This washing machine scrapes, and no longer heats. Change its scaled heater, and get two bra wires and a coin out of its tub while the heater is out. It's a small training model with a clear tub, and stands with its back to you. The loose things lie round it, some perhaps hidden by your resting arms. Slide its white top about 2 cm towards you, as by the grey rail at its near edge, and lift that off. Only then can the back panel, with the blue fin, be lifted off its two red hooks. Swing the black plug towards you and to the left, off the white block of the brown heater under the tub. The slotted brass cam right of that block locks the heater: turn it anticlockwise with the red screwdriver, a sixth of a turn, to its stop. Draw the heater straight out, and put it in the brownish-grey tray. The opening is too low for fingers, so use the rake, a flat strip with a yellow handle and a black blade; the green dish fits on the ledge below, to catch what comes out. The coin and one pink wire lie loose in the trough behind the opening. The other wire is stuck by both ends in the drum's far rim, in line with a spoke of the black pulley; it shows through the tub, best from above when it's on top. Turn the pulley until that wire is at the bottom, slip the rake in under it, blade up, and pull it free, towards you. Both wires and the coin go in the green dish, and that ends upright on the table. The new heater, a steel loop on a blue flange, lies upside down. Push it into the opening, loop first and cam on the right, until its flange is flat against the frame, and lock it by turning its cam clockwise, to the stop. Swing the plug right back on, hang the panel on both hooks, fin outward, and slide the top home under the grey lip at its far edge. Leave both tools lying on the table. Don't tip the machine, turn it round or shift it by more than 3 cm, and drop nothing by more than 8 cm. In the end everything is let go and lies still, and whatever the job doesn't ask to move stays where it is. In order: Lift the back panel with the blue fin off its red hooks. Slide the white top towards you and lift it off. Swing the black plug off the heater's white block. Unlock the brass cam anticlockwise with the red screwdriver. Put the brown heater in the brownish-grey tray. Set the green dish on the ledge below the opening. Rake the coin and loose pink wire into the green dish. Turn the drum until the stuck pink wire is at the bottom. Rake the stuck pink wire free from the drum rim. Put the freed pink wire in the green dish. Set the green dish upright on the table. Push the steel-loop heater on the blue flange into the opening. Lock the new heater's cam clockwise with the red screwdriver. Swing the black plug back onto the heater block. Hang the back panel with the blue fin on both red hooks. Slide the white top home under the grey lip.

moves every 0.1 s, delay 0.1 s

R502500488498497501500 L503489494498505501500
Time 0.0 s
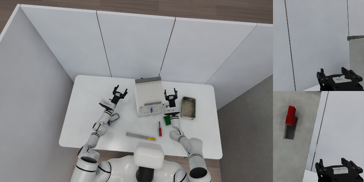C565 R571780381495505600596474506062e586733268 L482777383541508591591504459062e437739265

R504501476495494501500 L506478489495510502500
R509501457490489502500 L509459480493517504500
R507500444487485504500 L513449473491523506500
R504499436485486504490 L518444469491527510491
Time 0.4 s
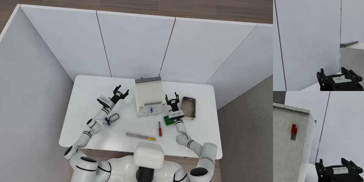C565 R572780369483514598595477520062e603727260 L487767377556518581582499443062e422730266

R496499434484487503490e550459462 L520445469491527512491
R478495438481490503485e536466460 L530451466491528515487
R469492445479495503490 L536457465492528518492
R447482460481500505487 L545465465493527520488
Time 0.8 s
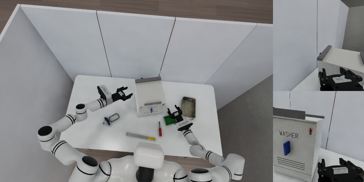C565 R570781344469538587592487538047e622713248 L497749362577540549555496417050e406691284

R438482472483504503492 L551471467495526521492
R430484480483507501487 L556482467497524522487
R425485483484508500491 L558490471499521522491
R441484492491505500490e449532545 L548496477500516517489
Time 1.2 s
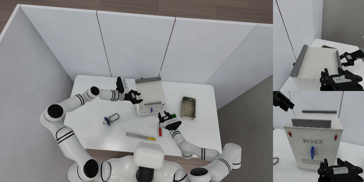C565 R548777334477559578595498530032e618711260 L516742348572567518527498404035e424660298

R460486498495504500494e457525526 L536498482500512512494
R483494500497504501500 L517500492500506506500
R493495502 L507499497501502502500
hold
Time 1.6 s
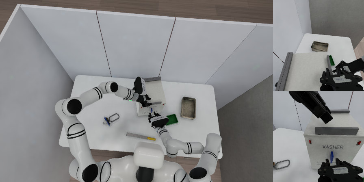C565 R534773333480564574597500526025e604719272 L528741342564576509514500401028e441652302

hold
hold
hold
R500506507500504500500 L506509501
R499511514500508499500 L512519501
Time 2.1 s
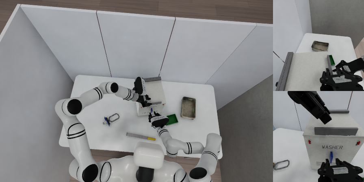C565 R535773333481564574597500524025e603719273 L529741342564577509514501401028e442652303

R498512515500508499500 L514523499499499500500
R498510513500506500500 L512521499
R499508510500503500500 L510516500
R498506508 L508512501
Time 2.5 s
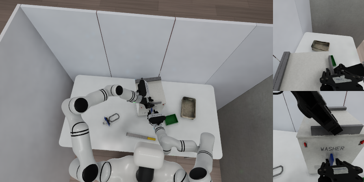C565 R535778339489565576599499515025e597723274 L534749342564577509515500401028e446657305

R499504505500501500475 L504506501500500500473
R499501501499501500475 L501502500500500500473
R499500500500500501487 L500501500500500500485
R501499501500500500494 L500501500500500500495
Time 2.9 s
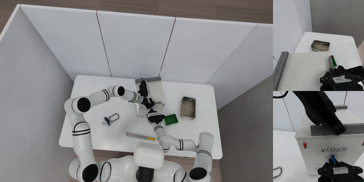C565 R534779340489565575599500514007e596723275 L535751342564577509515500401007e447658306

R500500500500500500494 L500501500500500500494
R500500500500500500494 L500501500500500500494
hold
hold
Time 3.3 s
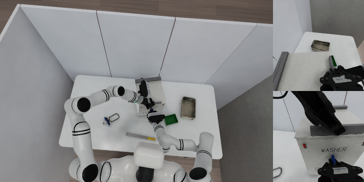C565 R534779340489565575599500514007e596723275 L535751342564577510515500401007e447658306

hold
L500500495
L501500491
L501500487
L502500487
L501498491
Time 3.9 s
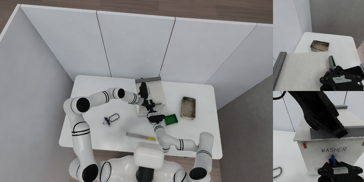C565 R534779340489565575599500514007e596723275 L536751339564576510515500401007e447656306

L500496496
L498484499
L497473499
R500497500 L482470504501496500494
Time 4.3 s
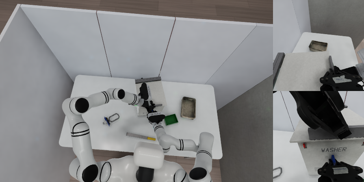C565 R534779340489565575599500514007e596723275 L535746337563577509515500401007e445652303

R500494500 L470472508501493500494
R500493500 L452478516501487500494
R500494500 L442481520501483499494
R500497498 L434490524500480499494
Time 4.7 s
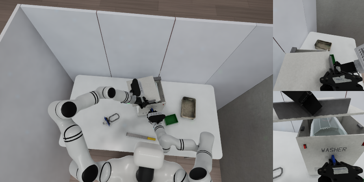C565 R534777340489565575599500514007e596723275 L521738341561577518527500404007e437646297

R501498497 L434496526500479499494
R503499492 L436508528501479499494
R505500488 L439517529501478499494
R518502480493499494494 L444529528499478500494
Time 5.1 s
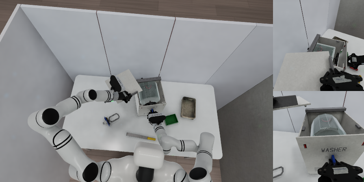C565 R535777338489565575599500515007e597722275 L495739352554576535554501416007e424644289

R528503474487497489494 L449537528499479500494
R536500470480494481494 L456545528500481500494
R540503464473491475494 L461550528500481500494
R541503469473486473494 L467556526499482500494
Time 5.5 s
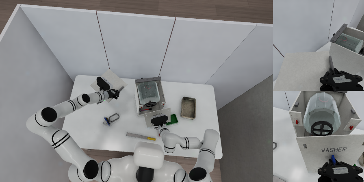C565 R548781323501584554596483524007e599716279 L475755364542576550576501435007e419654292

R543508471472483473494 L471558525499484500494
R545516471472480472494 L474560524499484499494
R544520471472477472494 L476562525499484499494
R543527470471472473494 L479563523499485500494
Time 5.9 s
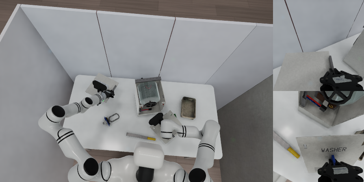C565 R567788307531594515567467566007e593706289 L461781377527576558591500458007e420677299

R541531471470468475494 L482563524500486500494
R539536472471466477494 L487559518500489500494
R538538474471464478494 L490556512500491500494
R527538482479474484494 L497540506499496499494
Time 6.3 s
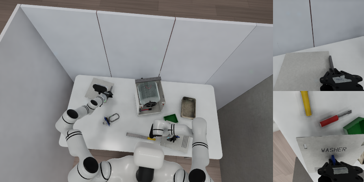C565 R581800296555584500521486597007e584709291 L455802384518576562596501472007e425696301

R516536490489486491494 L501527501
R507528495495494496494e492528482 L500510502501499500520
R503519496e498524482 L499503500501499500520
R500509494499502500518 L500500500500500500516
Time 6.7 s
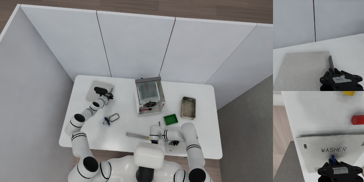C565 R587813294564577501499499600007e577719286 L455811385517576562597500474016e430707300

R500502496499501500518
R500499499500500500514
Re501505496 L501499501
Re501505496
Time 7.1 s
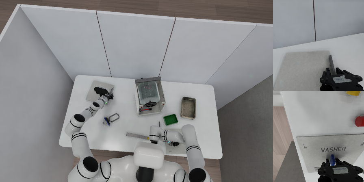C565 R588814293564576500500499600023e577721284 L455812385516577562597500474026e430708299

R498501496
R498501497
R499500498
hold
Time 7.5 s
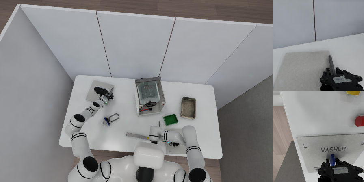C565 R588815293564577500501499600023e577722284 L455812385517577562597500474026e430707300

hold
R492489499 L499491496
R485477500500501500500 L498482492
R471472515508510509500 L495473489
R462470528515519518500 L494468486
R457471541520525524509 L495471488
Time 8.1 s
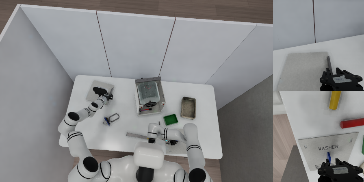C565 R579806296558582499512493599023e579718286 L455804381517577562597500474026e424699300

R453474546523529528509 L496477490
R452475548524531529513 L497488494
R452474547524531529508 L498496498
R452474547525530530512
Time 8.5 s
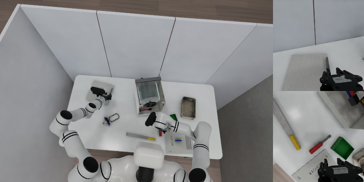C565 R561795315525596512558475577036e589714287 L453797378517577562597500474026e420691299

R452474545524529529509
R453475543523529529514
R451476541523528529510
R462483529516521522512
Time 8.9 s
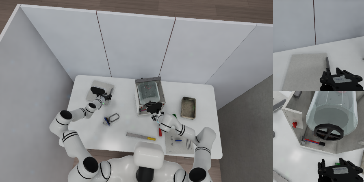C565 R543784336499590544593486532052e592719281 L453797378517577562597500474026e420691299

R470490517510513515508
R485495509505507507505
R494501499
R499502498
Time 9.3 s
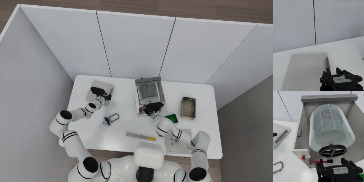C565 R533780343492582557599500515061e587725277 L453797378517577562597500474026e419691299

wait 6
R499512508
R497523516499500500500
R498526517
R498523515
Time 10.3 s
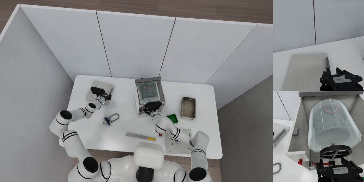C565 R532787348492582556599500514061e587726277 L453797378517577562597500474026e419691299

R499514502e502498502
R501506490e507498499
R499503481
R498504476
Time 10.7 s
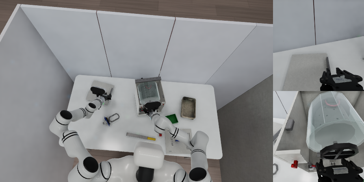C565 R532790347492582557599500514061e586726277 L453797378517577562597500474026e419691299

R491504474
R486503475
R480501483e491499505
R478501490e487495511
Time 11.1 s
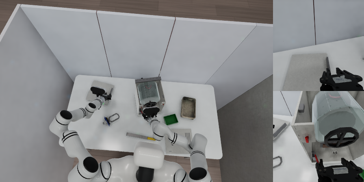C565 R529792338492582556599500513061e585729274 L453797378517577562597500474026e419691299

R485499498
R494499499
hold
hold
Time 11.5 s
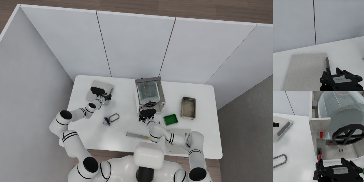C565 R525792337492582556599500514061e583727277 L453797378517577562597500474026e419691299

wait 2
R507493496
R515486491499500501500
R525497480497502500500
R530509472496504499500
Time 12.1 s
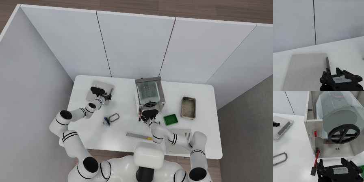C565 R529789334491583555599501514061e587727275 L453797378517577562597500474026e419691299

R536522461493505499489
R539526457492505499489e531502475
R541528455492505499485e531500472
R538527456492505499491
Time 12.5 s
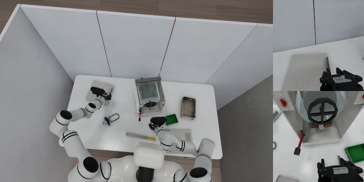C565 R543797318496588547600501507050e597728266 L453797378517577562597500474026e419691299

R529521466494504499488
R521515476496503499492
R510507489498501500495
R504503496
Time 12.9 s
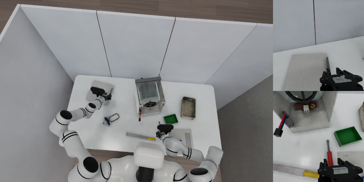C565 R554805306499591541600500502037e605728257 L453797378517577562597500474026e419691299

R500499501
hold
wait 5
R500509503
R499517506
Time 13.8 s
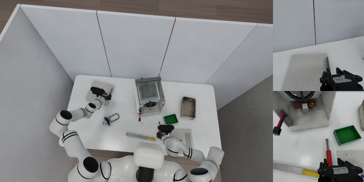C565 R554806306499591541600500502037e605728257 L453797378517577562597500474026e419691299

R499519505
R499516505
R500512504
R499511504
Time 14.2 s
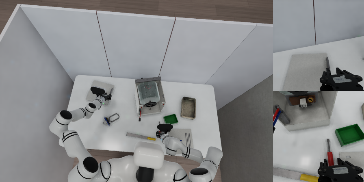C565 R554812308499591540600500502037e604729257 L453797378517577562597500474026e419691299

R499510504
R499510504
R499506502500500500463
R499502500500500500463
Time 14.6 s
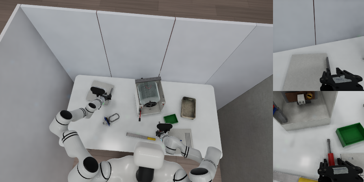C565 R554816310499592540600500502030e603730257 L453797378517577562597500474026e419691299

R498500500500499500477
R499501500500499500483
R499501500500500500483
R500501500500500500483
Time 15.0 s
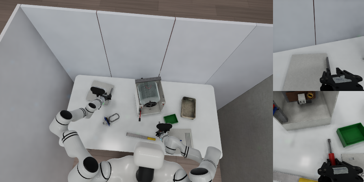C565 R554816310499591540600500502018e603729257 L453797378517577562597500474026e419691299

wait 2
R498487501500500502490
R497474503500499503490
R487461521500496516490
R477457533499494528490
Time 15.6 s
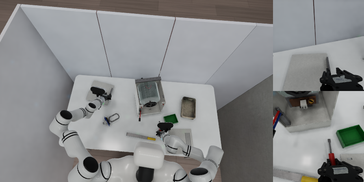C565 R550809309487592536599512506018e609723259 L453797378517577562597500474026e419691299

R481452549501495531490
R483461542499494528490
R496473538502499516490
R503489534502502506490
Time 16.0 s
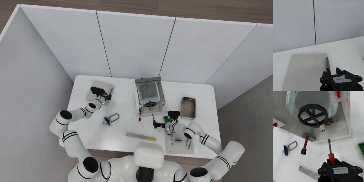C565 R541794322452582532588546513018e619708263 L453797378517577562597500474026e419691299

R498497527500500503490
R498498518
R500499507
hold
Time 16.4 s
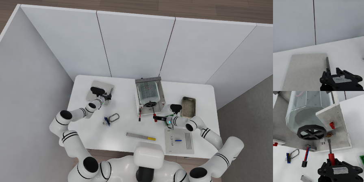C565 R541792331449579533586550513018e618705267 L453797378517577562597500474026e419691299

hold
R498500503
R498500506
R498500507
R499500506
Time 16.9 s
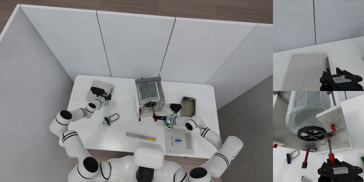C565 R541792333449579533586550513018e617706268 L453797378517577562597500474026e419691299

R499499505
R499499505
R498500505
R498500504
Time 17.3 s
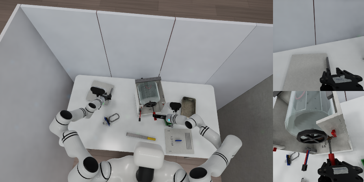C565 R541792335449579533586550513018e616706269 L453797378517577562597500474026e419691299

R499500504
R499500505
R500499506
R500500500500500500490
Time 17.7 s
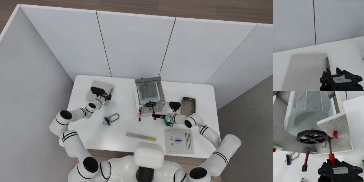C565 R540792335449580532586550513018e616706270 L453797378517577562597500474026e419691299

R500500500
hold
hold
hold
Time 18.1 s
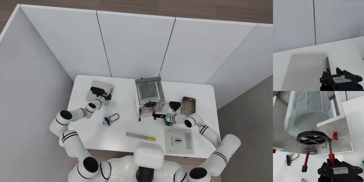C565 R540792335449580532586550513017e616706270 L453797378517577562597500474026e419691299

R502500493
R503499486500501499490
R502499489
R499499495
R500499500
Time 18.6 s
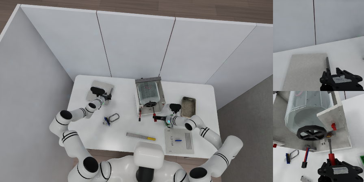C565 R541792332450580532586549512018e617705268 L453797378517577562597500474026e419691299

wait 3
R500499502499499500490
R500499504497497499490
R501499507
R499499508
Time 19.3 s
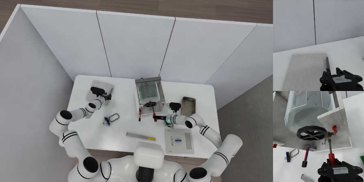C565 R541792332449581529586549513018e616705270 L453797378517577562597500474026e419691299

R499500505
R498499505
R499499504
R498499504
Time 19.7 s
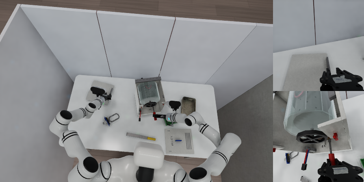C565 R541792334450581529586549513018e615705272 L453797378517577562597500474026e419691299

R499500504
R499500504
R499500504
R498499504
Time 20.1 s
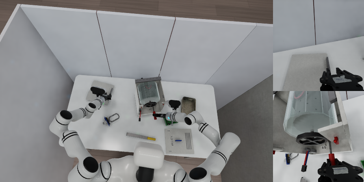C565 R541792336450581529586549513018e615705272 L453797378517577562597500474026e419691299

R499499503
R499499502
R499499502
R499499502
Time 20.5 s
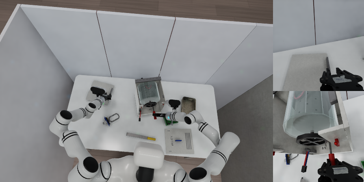C565 R541792336450582529586549513018e614705273 L453797378517577562597500474026e419691299

R499499502
R499499502
R500500500
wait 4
R500500500500500498490
R500500500500500496490
R500500500501499491490
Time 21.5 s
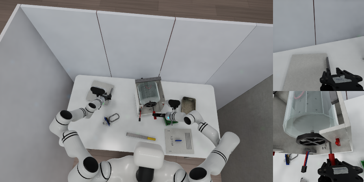C565 R541792336451582529587547512018e614704274 L453797378517577562597500474026e419691299

R501500500502499487490
R501500500504498482490
R501500500504498479490
R501500500504498476490
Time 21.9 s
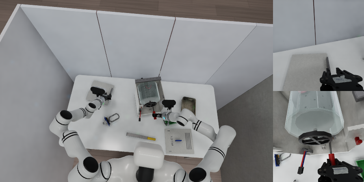C565 R541792336469590532595529513017e608700281 L453797378517577562597500474026e419691299

R501500500504499473490
R501500500504498472490
R501500500504498471490
R501500500505499471490
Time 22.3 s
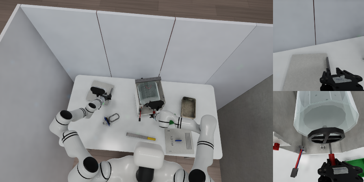C565 R541792336503593536599491514017e588699293 L453797378517577562597500474026e419691299

R501500500505499472490
R501500500504499475490
R501499500504500477490
R501499500503500481490
